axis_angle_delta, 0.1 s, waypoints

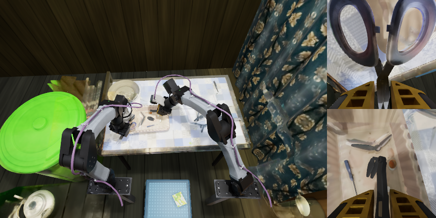R 400 83 69, 2 61 -79, 100 -7 -4, 15. L 249 267 78, -3 0 -100, -39 -92 2, 16. Camera -141 28 926, 54 3 -84, 3 -100 -1

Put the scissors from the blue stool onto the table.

right position: -3.5 2.9 1.6; rotation: 0.32 -0.42 0.85 4.7; gripper: 0.0
left position: 6.1 3.1 -0.3; rotation: 0.06 -0.16 0.99 12.1; gripper: 0.0
